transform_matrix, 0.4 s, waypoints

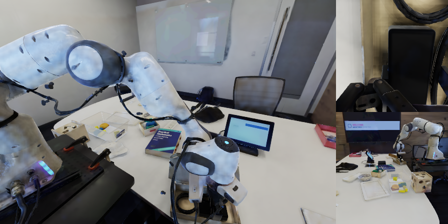R 307 -596 19, -1 0 -100, 93 36 -1, 63. Camera -49 -613 633, 76 47 -46, 51 -86 -2
matrix: -0.358 0.934 -0.008 0.307 0.934 0.358 0.004 -0.596 0.007 -0.006 -1.000 0.019; gripper: 0.063

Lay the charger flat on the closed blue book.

matrix: -0.350 0.937 0.001 0.306 0.937 0.350 0.003 -0.598 0.002 0.002 -1.000 0.019; gripper: 0.014
